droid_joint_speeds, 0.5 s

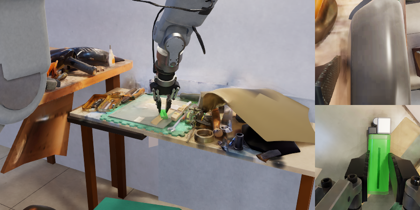R joints 23 65 -104 80 113 -19 13, 541 -78 26, 28 20 -94, 59 -81 0, 22. L joints -9 -14 83 -134 -111 13 -54, 312 240 135, 34 -3 -94, -8 -100 0, 72. Camera -412 -573 474, 82 44 -37, 48 -88 0

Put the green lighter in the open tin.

[0.24, -0.12, 0.04, 0.24, 0.08, -0.13, 0.08, 0.87, -0.23, -0.08, -0.20, -0.19, -0.33, -0.03, -0.33, 0.28]
